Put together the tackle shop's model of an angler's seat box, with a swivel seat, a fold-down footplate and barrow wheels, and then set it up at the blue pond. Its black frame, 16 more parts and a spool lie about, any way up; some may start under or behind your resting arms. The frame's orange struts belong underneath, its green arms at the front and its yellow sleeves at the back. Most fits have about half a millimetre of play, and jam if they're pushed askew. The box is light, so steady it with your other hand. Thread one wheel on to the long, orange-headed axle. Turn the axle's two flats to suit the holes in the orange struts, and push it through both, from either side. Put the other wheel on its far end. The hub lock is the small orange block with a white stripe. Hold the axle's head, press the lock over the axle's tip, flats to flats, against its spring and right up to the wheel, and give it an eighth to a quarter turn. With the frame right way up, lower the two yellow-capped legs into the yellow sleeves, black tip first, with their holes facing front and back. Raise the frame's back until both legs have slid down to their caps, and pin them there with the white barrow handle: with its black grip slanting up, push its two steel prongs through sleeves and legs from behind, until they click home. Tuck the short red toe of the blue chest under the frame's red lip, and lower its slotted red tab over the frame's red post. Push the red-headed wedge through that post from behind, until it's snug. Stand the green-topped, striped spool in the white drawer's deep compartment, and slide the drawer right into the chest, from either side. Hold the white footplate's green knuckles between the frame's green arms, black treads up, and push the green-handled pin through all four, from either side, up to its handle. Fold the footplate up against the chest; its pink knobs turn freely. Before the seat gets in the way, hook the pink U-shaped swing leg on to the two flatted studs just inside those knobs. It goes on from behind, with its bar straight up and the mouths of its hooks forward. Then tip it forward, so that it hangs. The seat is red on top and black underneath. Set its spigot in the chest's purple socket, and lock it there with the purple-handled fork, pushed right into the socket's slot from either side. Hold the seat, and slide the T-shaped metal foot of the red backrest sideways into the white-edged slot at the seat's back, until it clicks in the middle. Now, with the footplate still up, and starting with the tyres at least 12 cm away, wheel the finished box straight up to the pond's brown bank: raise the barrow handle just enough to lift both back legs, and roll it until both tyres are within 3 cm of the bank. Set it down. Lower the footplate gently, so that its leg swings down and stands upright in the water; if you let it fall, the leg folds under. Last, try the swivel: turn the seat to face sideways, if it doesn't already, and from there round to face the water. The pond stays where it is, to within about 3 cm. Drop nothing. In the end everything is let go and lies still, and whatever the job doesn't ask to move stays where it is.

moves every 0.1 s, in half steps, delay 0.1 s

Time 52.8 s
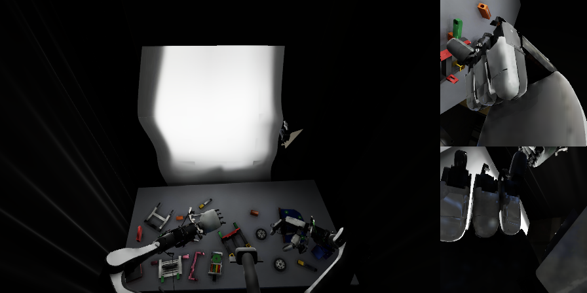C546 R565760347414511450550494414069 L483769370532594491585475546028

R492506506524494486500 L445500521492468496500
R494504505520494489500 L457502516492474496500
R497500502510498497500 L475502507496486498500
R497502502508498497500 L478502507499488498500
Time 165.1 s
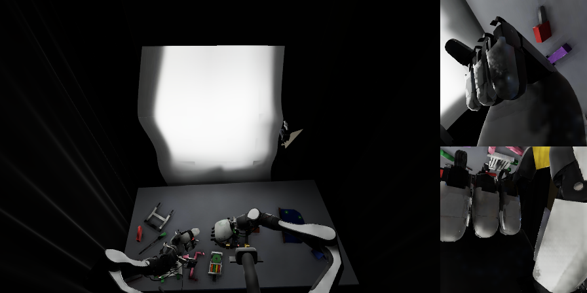C546 R505772344502583444599490487016 L465758359548466581479585548023

L442494523511502537500
L440492524510500535500
L442494523510502535500
L440494524510502535500
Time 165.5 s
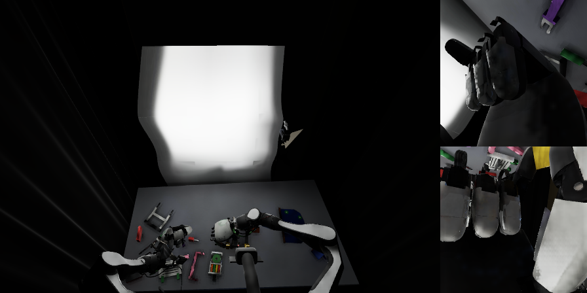C546 R505772344502583444599490487016 L455758362559475577460574554023

L439494523509500537500
L439492523507500535500
L440492524507498535500
L437494524509498537500
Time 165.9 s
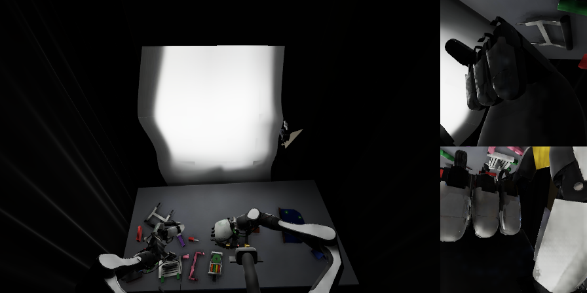C546 R505772344502583444599490487016 L446759365565486574446561559023

L437494524507498535500
L437498524504498538500
L440504524503496536500
L440508524502496534500
